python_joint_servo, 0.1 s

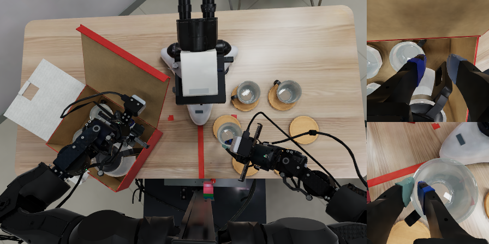R joints 6 60 -57 99 26 19 9, 189 -72 119, 27 74 -61, 94 -34 0, 6. L joints -34 -68 59 109 -65 7 54, 241 192 147, 22 -19 -96, -57 -82 4, 25. Camera 143 -4 926, 14 7 -99, 1 -100 -7
right.servo_j([0.108, 1.055, -0.988, 1.727, 0.450, 0.335, 0.160])
right.gripper.move(0.006)
left.servo_j([-0.599, -1.195, 1.038, 1.910, -1.129, 0.123, 0.943])
left.gripper.move(0.025)

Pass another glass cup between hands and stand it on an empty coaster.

right.servo_j([0.123, 1.052, -0.988, 1.645, 0.428, 0.377, 0.222])
right.gripper.move(0.000)
left.servo_j([-0.549, -1.221, 1.041, 1.812, -1.143, 0.097, 0.834])
